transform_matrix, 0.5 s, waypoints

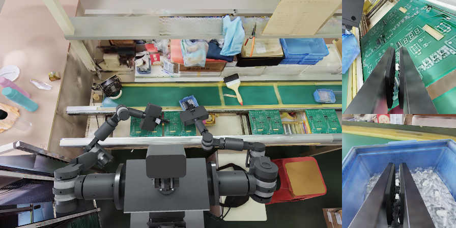R 503 -137 147, 87 30 -40, 31 -95 -4, 3. L 383 -10 143, -6 -85 -53, -77 38 -52, 3. Camera -28 -3 1302, 37 -3 -93, -2 -100 2
right matrix: 0.388 0.314 0.867 0.503 0.093 -0.949 0.302 -0.137 0.917 -0.036 -0.397 0.147; gripper: 0.003
left matrix: -0.638 -0.767 -0.064 0.383 -0.373 0.381 -0.846 -0.010 0.673 -0.516 -0.529 0.143; gripper: 0.003

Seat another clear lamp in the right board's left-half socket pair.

right matrix: 0.388 0.314 0.867 0.504 0.093 -0.949 0.302 -0.138 0.917 -0.036 -0.397 0.147; gripper: 0.000
left matrix: -0.996 0.094 -0.002 0.396 0.069 0.719 -0.692 0.020 -0.064 -0.689 -0.722 0.162; gripper: 0.000
